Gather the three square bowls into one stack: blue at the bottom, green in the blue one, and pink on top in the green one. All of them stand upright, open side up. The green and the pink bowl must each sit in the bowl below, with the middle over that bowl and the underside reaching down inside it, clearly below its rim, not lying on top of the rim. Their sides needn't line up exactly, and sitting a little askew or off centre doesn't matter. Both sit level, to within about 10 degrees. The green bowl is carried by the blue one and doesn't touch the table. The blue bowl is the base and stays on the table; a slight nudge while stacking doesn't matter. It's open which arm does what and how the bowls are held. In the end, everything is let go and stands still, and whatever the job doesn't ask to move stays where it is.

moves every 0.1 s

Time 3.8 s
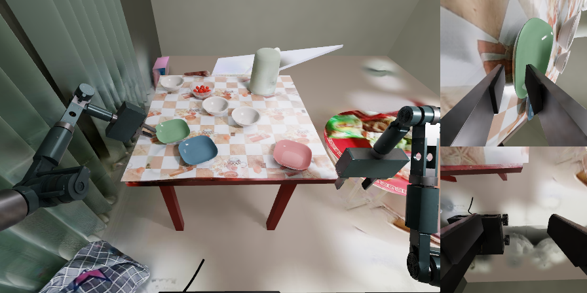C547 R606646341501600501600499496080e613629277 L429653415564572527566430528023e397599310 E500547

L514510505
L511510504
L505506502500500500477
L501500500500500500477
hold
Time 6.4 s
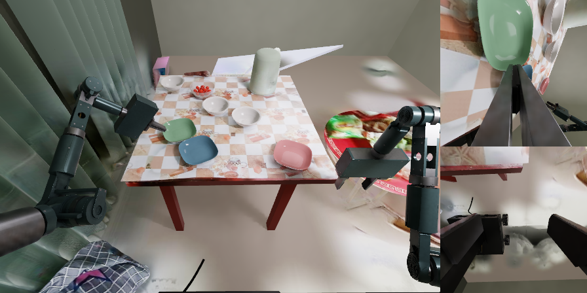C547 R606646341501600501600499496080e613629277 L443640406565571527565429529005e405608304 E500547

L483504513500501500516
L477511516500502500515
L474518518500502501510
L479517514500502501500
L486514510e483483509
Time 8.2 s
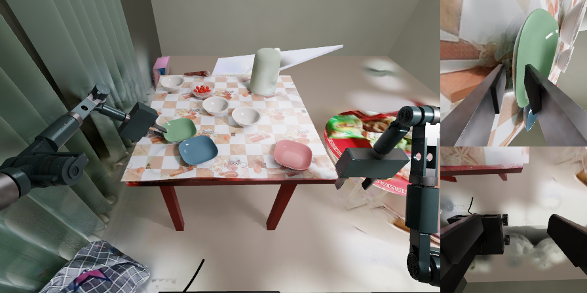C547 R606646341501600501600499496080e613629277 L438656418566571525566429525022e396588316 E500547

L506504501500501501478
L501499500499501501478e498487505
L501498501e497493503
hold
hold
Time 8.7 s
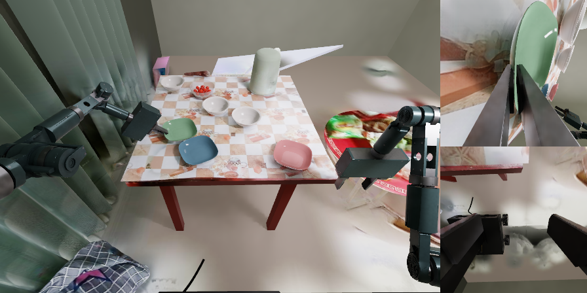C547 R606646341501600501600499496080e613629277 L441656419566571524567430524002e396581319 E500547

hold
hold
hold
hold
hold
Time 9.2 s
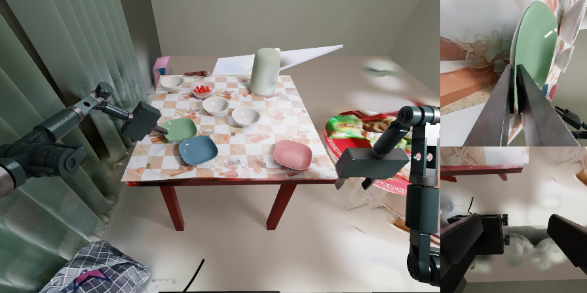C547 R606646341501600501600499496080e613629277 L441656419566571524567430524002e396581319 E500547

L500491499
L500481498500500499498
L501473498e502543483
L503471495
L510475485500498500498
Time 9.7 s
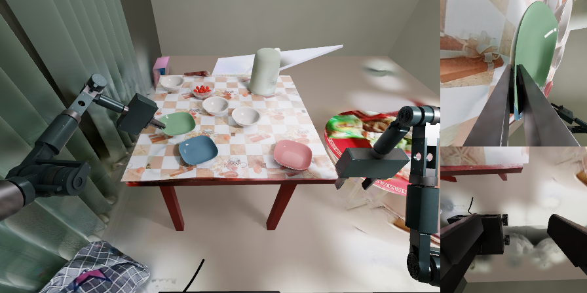C547 R606646341501600501600499496080e613629277 L441645416566571525567430525002e397595312 E500547

L517480476500497499498
L526489466501497499498
L531495461500497500498
L533497458500497500498e512538467
L533497459500497501498e506533469
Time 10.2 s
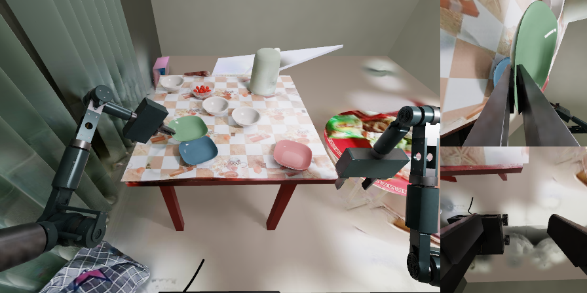C547 R606646341501600501600499496080e613629277 L455639397564571529565430529002e405617297 E500547

L528504464499498502498
L524507469498498502498
L514512482e491512487
L506516494e479507494
L498511499
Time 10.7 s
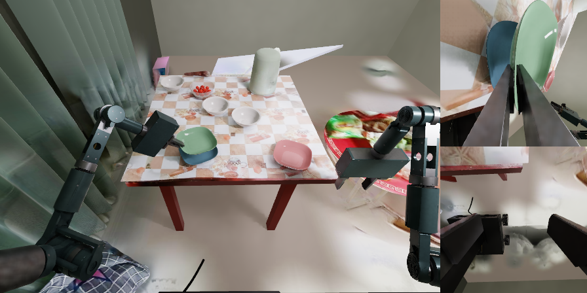C547 R606646341501600501600499496080e613629277 L463644387561573529566432532002e404625288 E500547

L499503499
hold
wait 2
L502507500
L503514501500502500498
L502515500e488501500
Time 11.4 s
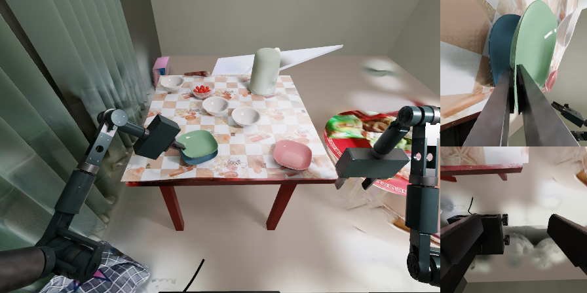C547 R606646341501600501600499496080e613629277 L464648387562573528566432531002e403625288 E500547

L501513500e485501499
L499508499
L499502499
hold
hold
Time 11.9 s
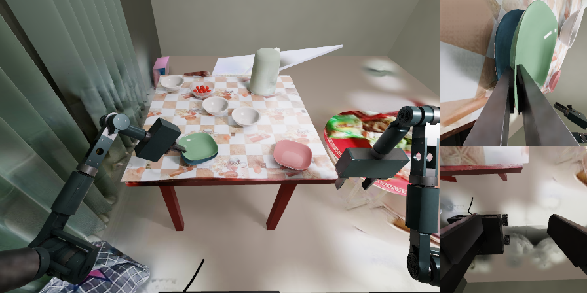C547 R606646341501600501600499496080e613629277 L464651387562573528567432531002e400625288 E500547

L500500500500500500540
L500500500500500500540
L500500500500500500523
hold
hold
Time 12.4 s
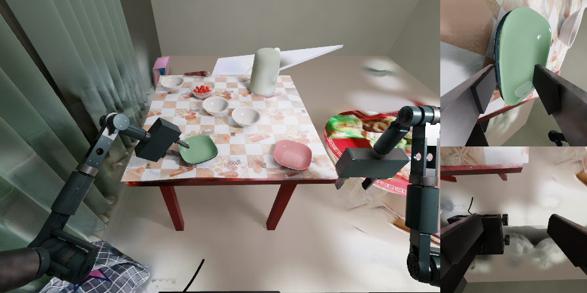C547 R606646341501600501600499496080e613629277 L464651387562573528567432531043e400625288 E500547

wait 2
L494493497
L488485495
L485477494
L484471493
L474476485500503505500e479495504
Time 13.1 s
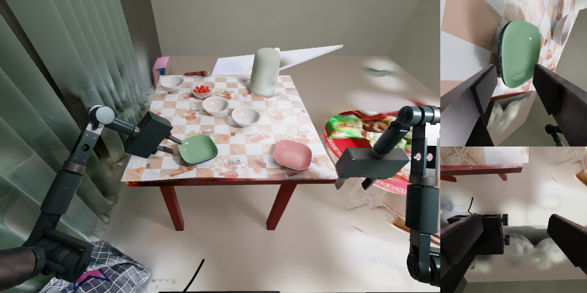C547 R606646341501600501600499496080e613629277 L458642384562573528567432531043e397625288 E500547

L464482477499506510500e472494505
L462492477498506511500
L466499478498506511500
L475500483499505509500
L482500488499504506500
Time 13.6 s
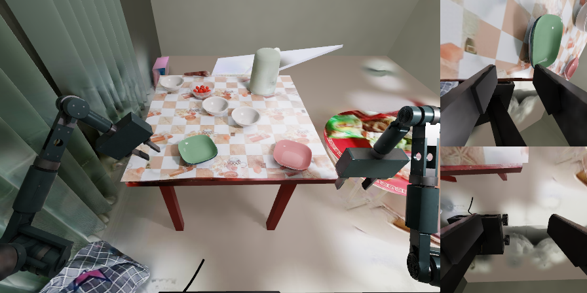C547 R606646341501600501600499496080e613629277 L439638371549585518582448525043e384623289 E500547

L491500494499502503500
L498500500
hold
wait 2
R497495506501502505494
R495491512502504509494
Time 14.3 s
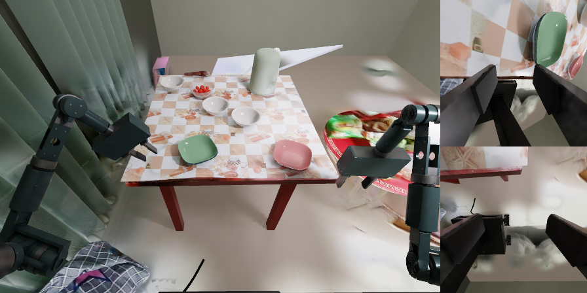C547 R606645342497600502600503494075e612628278 L438638370548586517583449524043e383622289 E500547

R492487521503507514486
R489485527504509519487
R487488533505510522480
R486491536505510523483
R484497538505510524480
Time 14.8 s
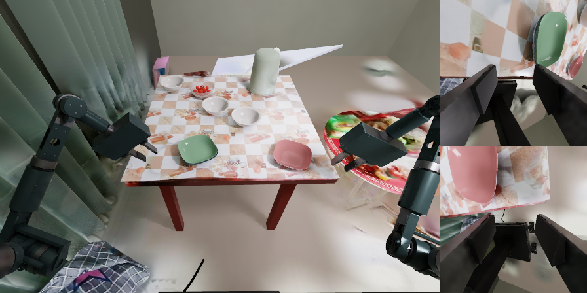C547 R600639357465593512591537481048e604625286 L438638370548586517583449524043e383622289 E500547

R484503539504511524484
R486510535503509521489
R487517531504507518492
R491517521502505512500
R494514512500503507500
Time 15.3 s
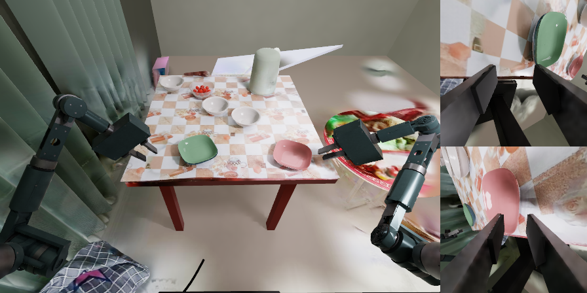C547 R593646376437573526567568471026e595623290 L438638370548586517583449524043e383622289 E500547

R497507506501501503500
hold
hold
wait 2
R495507500499501500500
R490515500
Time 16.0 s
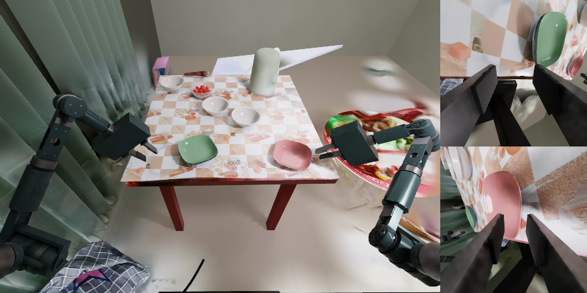C547 R592648377436572528566570471026e594623290 L438638370548586517583449524043e383622289 E500547

R488517501499501500500
R487517503
R488514504500501500495
R489512504500500500495
R494506501500500500477
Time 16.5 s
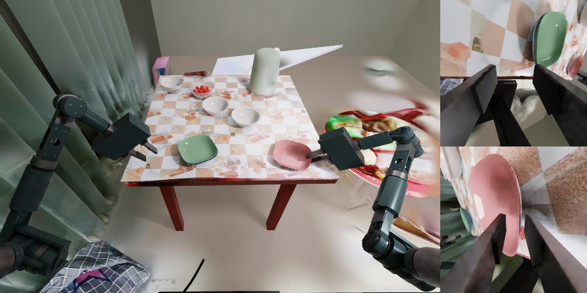C547 R586656379437572528565569470013e590625288 L438638370548586517583449524043e383622289 E500547

R498501500500500500478
R500500500500500500495
R500500500500500500495
R500500500500500500495
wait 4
R500488500
R500477499
R495470500
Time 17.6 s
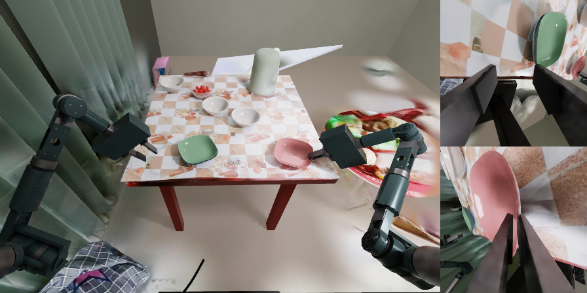C547 R586652378437573528566569469005e590624288 L438638370548586517583449524043e383622289 E500547

R489465500501502500495
R470475499502506500495
R453486499501509500495
R443492497500511501495
R440495497500512501495
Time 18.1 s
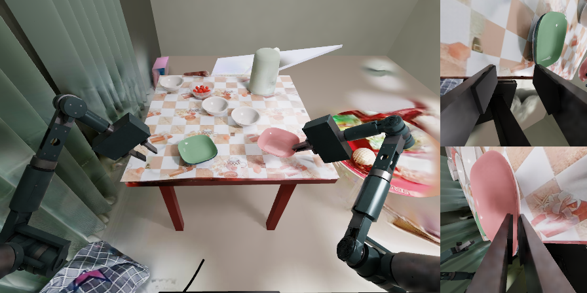C547 R565640379443572539560569460005e572624282 L438638370548586517583449524043e383622289 E500547

R439497496500511501495e471509468
R439496497500510500495e481510468
R440499496500510499495
R439497497501510501495
R438497497500510501495e481500477
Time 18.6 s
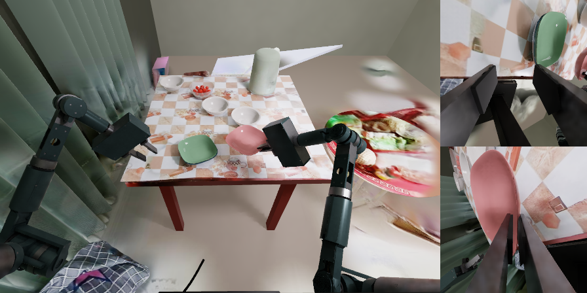C547 R532639378452572551549570447005e555626267 L438638370548586517583449524043e383622289 E500547

R439497497499510500495e491501482
R440497497499510499495
R439496498499510500495
R439495498499509500495e505497510
R440495499499510499495e507493520
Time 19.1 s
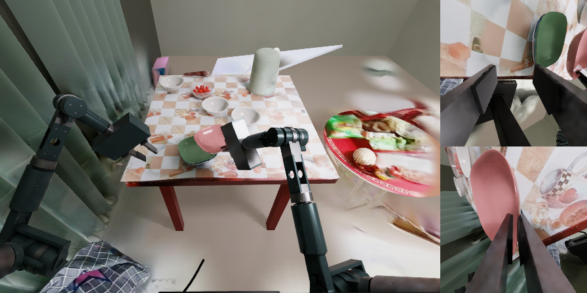C547 R500638377464574557536567435005e552624265 L438638370548586517583449524043e383622289 E500547

R447498500500509498495
R452501500500508498495
R471510499499504499495e511493521
R490517500e517502513
R500512502
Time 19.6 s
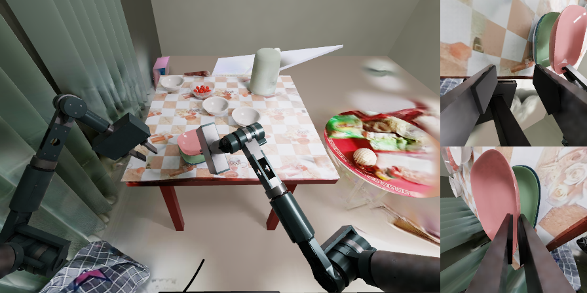C547 R484642378471575559531566431005e555621274 L438638370548586517583449524043e383622290 E500547

R501504500
hold
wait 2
R497507502501502501495
R496514503501504502495
R497516501e514501509
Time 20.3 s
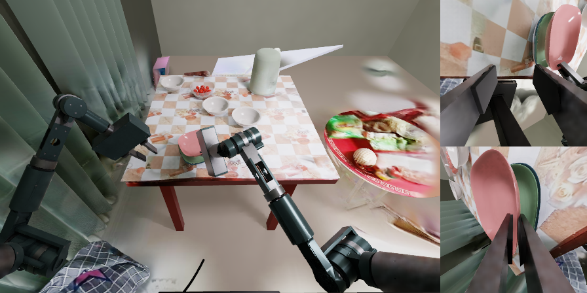C547 R482647378472574561528567431005e556622274 L438638370548586517583449524043e383622290 E500547

R498515500e520501515
R502507502
R501501501
hold
hold
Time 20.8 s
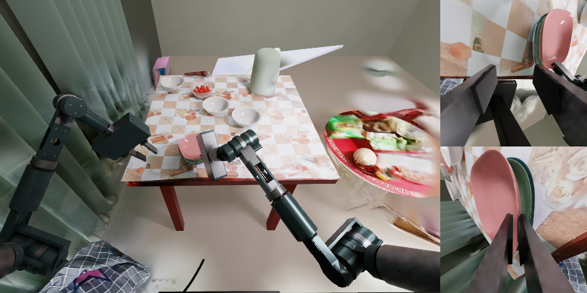C547 R483650379473574561528567431005e561622277 L438638370548586517583449524043e383622290 E500547

hold
hold
R500500500500500500539
R500500500500500500539
R500500500500500500521
hold
